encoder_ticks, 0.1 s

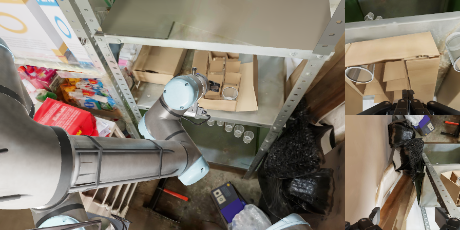R joints 44 -127 110 -94 -71 -41, 369 -368 435, 48 -2 -88, 3 100 0, 87. L joints 43 -74 129 -182 -64 -31, 568 62 126, 68 -9 -72, 13 99 1, 3. Camera 70 -7 782, 46 20 -86, 21 -97 -11
2552,600,3294,980,1242,1587,87,2538,1211,3515,-18,1321,1698,3

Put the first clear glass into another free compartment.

2552,600,3294,980,1242,1587,87,2648,1172,3594,-96,1253,1793,3
